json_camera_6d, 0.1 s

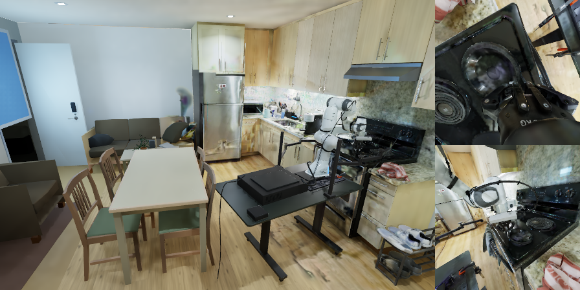R 1433 68 2266, 2 96 26, -98 -3 21, 16. Camera 899, 0 -95 -32
{"arm": {"position": [1.433, 0.068, 2.266], "rotation": [-0.208, 0.263, -0.942, -0.978, -0.033, 0.207], "gripper": 0.016}}

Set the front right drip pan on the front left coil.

{"arm": {"position": [1.434, 0.052, 2.256], "rotation": [-0.191, 0.319, -0.928, -0.976, 0.041, 0.215], "gripper": 0.000}}
